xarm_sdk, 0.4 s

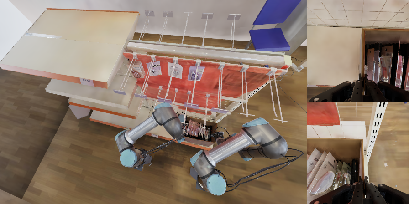R 445 -416 253, 54 1 -84, 1 -100 -1, 6. L 456 -24 255, 4 0 -100, 3 -100 0, 6. Camera 71 1 1763, 36 21 -91, 25 -96 -12
right.set_servo_cartesian([445.0, -416.3, 252.7, -179.6, -32.6, 0.1])
right.set_gripper_position(55)
left.set_servo_cartesian([456.1, -23.8, 254.7, 179.9, -2.1, 1.7])
left.set_gripper_position(53)

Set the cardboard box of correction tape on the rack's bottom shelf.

right.set_servo_cartesian([448.3, -418.2, 251.6, -179.9, -33.3, -0.5])
right.set_gripper_position(2)
left.set_servo_cartesian([459.6, -24.8, 252.5, 179.9, -2.0, 1.5])
left.set_gripper_position(0)
